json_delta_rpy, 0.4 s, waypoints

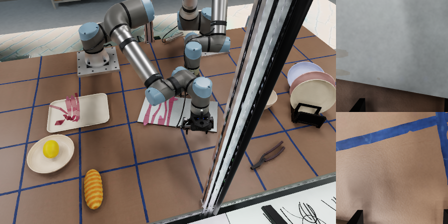R 699 59 5, 1 0 -100, -23 -97 0, 89. L 449 102 1, -1 -1 -100, -22 -97 1, 88. Camera 1324 -241 918, -65 16 -75, 25 97 0

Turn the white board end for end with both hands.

{"right": {"position": {"x": -35.6, "y": 58.1, "z": -0.2}, "rotation": {"roll": 0.2, "pitch": 0.2, "yaw": 25.7}}, "left": {"position": {"x": -31.1, "y": -54.8, "z": 3.1}, "rotation": {"roll": 0.2, "pitch": -0.6, "yaw": 25.3}, "grip": 1.00}}
